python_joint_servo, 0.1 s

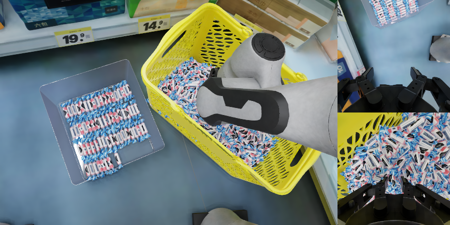R joints 1 3 0 -155 0 158 33, 406 -298 81, 0 0 -100, -97 -24 0, 32. L joints 1 -41 0 -154 1 112 45, 325 317 316, 0 2 -100, -100 0 0, 85. Camera 168 -22 830, 24 -17 -96, -4 -99 16
right.servo_j([0.023, 0.054, 0.006, -2.707, 0.004, 2.761, 0.571])
right.gripper.move(0.032)
left.servo_j([0.020, -0.724, -0.008, -2.689, 0.012, 1.962, 0.790])
left.gripper.move(0.085)

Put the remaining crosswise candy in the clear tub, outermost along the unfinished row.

right.servo_j([0.023, 0.069, 0.006, -2.704, 0.004, 2.768, 0.571])
right.gripper.move(0.029)
